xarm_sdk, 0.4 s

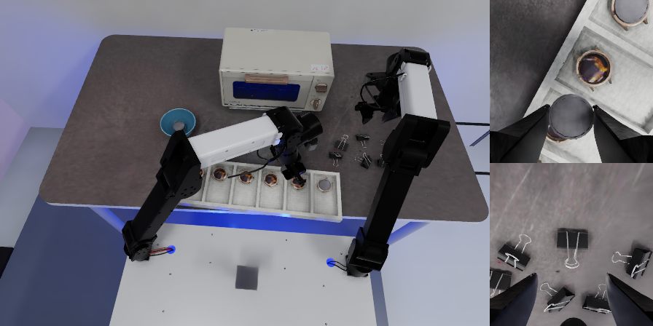R 432 -377 104, 1 0 -100, 16 -99 0, 58. L 246 -102 92, 8 -18 -98, -90 -44 1, 37. Camera -175 11 857, 49 2 -87, 6 -100 2
right.set_servo_cartesian([432.1, -377.3, 104.4, 180.0, -0.4, 9.5])
right.set_gripper_position(563)
left.set_servo_cartesian([246.3, -101.9, 91.6, 179.7, -11.5, -64.1])
left.set_gripper_position(362)

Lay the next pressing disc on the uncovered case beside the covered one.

right.set_servo_cartesian([432.3, -377.6, 104.6, 180.0, -0.4, 9.5])
right.set_gripper_position(565)
left.set_servo_cartesian([224.5, -122.4, 88.7, 180.4, -11.8, -62.4])
left.set_gripper_position(249)
